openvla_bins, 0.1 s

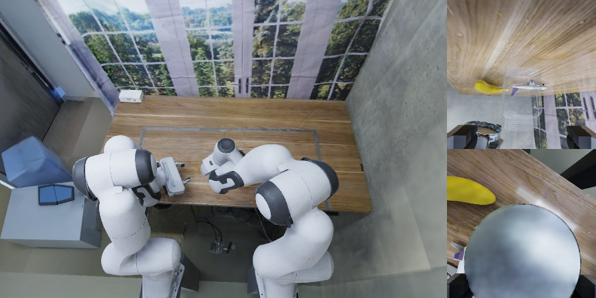R -15 89 1219, -9 36 93, -89 39 -24, 77. L -192 117 1252, 88 -20 43, -41 -77 48, 76. Camera 1235, -2 -52 -86

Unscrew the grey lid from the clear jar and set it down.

130 134 137 128 128 128 202 127 128 127 128 128 128 255
